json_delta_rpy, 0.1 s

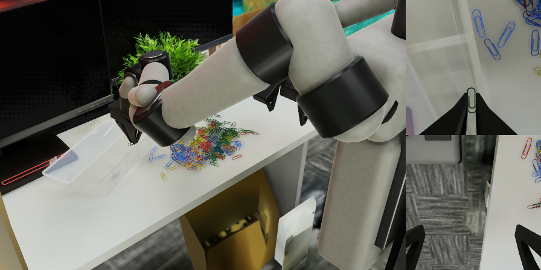R 297 -178 144, -3 1 -100, 100 0 -3, 89. L 551 82 71, 7 1 -100, -99 -12 -7, 8. Camera -270 646 773, 59 -57 -58, -70 -72 0

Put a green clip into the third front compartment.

{"left": {"position": {"x": 1.1, "y": 5.0, "z": 0.5}, "rotation": {"roll": -0.3, "pitch": -0.5, "yaw": 0.3}, "grip": 0.05}}
